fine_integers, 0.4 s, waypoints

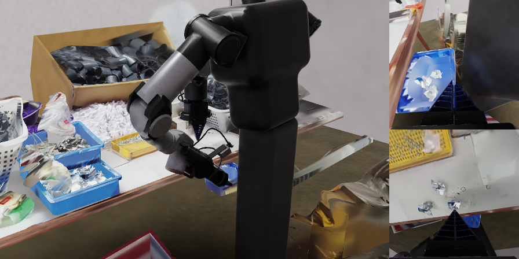R 262 -19 70, 0 3 -100, -31 -95 -3, 0. L 75 7 -48, -19 -78 -60, -96 28 -6, 4. Camera -890 1245 816, 63 -68 -38, -74 -68 0
26160,-1893,6967,-30727,4824,59,0,7483,725,-4771,13640,-18848,7511,439

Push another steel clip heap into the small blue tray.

29324,-2868,2769,-30679,4904,107,0,7722,2802,-4816,14002,-18655,7661,0
